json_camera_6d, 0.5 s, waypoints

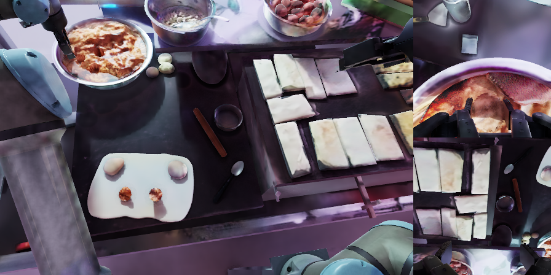R 287 -136 481, -15 0 99, -98 12 -15, 88. L -489 -309 931, -8 46 89, -41 -83 39, 42. Camera 1056, 8 -45 -89
{"right": {"position": [0.287, -0.136, 0.481], "rotation": [0.119, 0.993, 0.021, -0.981, 0.121, -0.151], "gripper": 0.088}, "left": {"position": [-0.489, -0.309, 0.931], "rotation": [-0.908, 0.335, -0.253, -0.412, -0.825, 0.387], "gripper": 0.042}}

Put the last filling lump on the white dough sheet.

{"right": {"position": [0.287, -0.136, 0.481], "rotation": [0.119, 0.993, 0.021, -0.981, 0.121, -0.151], "gripper": 0.088}, "left": {"position": [-0.489, -0.312, 0.927], "rotation": [-0.908, 0.335, -0.253, -0.412, -0.827, 0.383], "gripper": 0.042}}
